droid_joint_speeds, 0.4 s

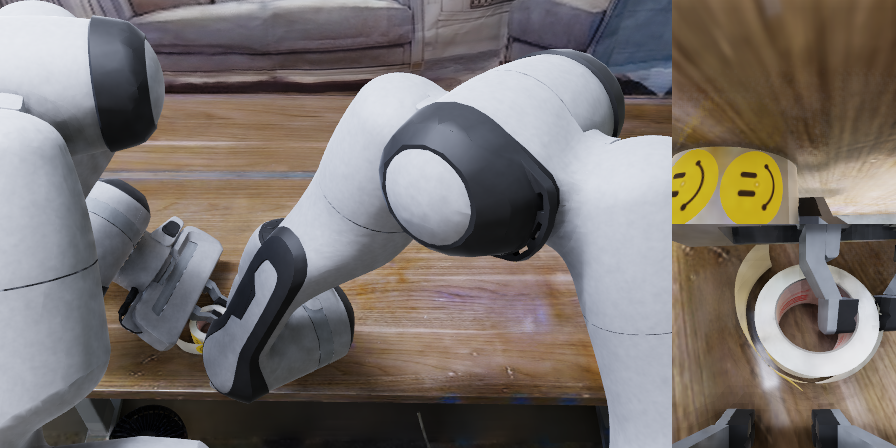R joints 35 38 14 -129 12 182 5, 372 182 14, 9 29 -95, 95 -30 0, 31. L joints 8 35 6 -127 -56 114 28, 431 228 26, -20 -78 -59, 97 -24 0, 15. Camera -176 42 846, 69 0 -72, 0 -100 0

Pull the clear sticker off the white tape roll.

[0.12, 0.02, -0.09, 0.09, 0.01, -0.05, 0.13, 0.57, 0.00, 0.00, 0.00, 0.00, 0.00, 0.00, 0.00, 0.86]
